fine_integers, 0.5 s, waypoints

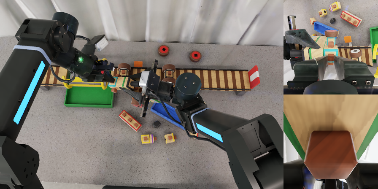R 386 57 273, 25 97 -5, -96 25 -11, 31. L 396 100 276, -6 -58 -82, 27 78 -57, 13. Camera 150 3 845, 33 1 -94, -1 -100 -1
38595,5714,27348,-11168,12876,9129,3136,39602,10042,27629,4294,29405,-9460,1319

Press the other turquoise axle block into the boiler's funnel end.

38485,5591,27336,-11175,12841,9080,0,39594,10114,27529,4177,30045,-9067,0
